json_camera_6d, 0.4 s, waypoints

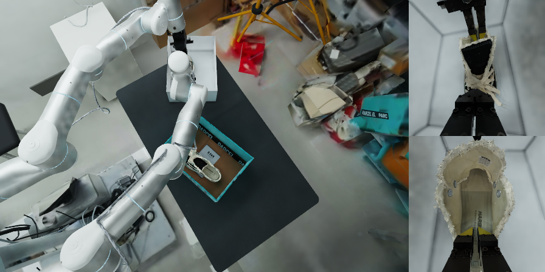R -119 -323 1395, -1 3 100, 100 1 1, 5. L -116 -494 1392, 16 51 84, -99 4 16, 0. Camera 1309, 0 -26 -96
{"right": {"position": [-0.119, -0.323, 1.395], "rotation": [0.006, -0.999, 0.031, 1.000, 0.006, 0.011], "gripper": 0.005}, "left": {"position": [-0.116, -0.494, 1.392], "rotation": [-0.049, 0.858, -0.511, -0.986, 0.041, 0.162], "gripper": 0.000}}

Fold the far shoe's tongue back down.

{"right": {"position": [-0.116, -0.322, 1.368], "rotation": [0.003, -0.999, -0.037, 1.000, 0.003, 0.006], "gripper": 0.003}, "left": {"position": [-0.117, -0.494, 1.385], "rotation": [-0.047, 0.856, -0.514, -0.986, 0.042, 0.160], "gripper": 0.000}}
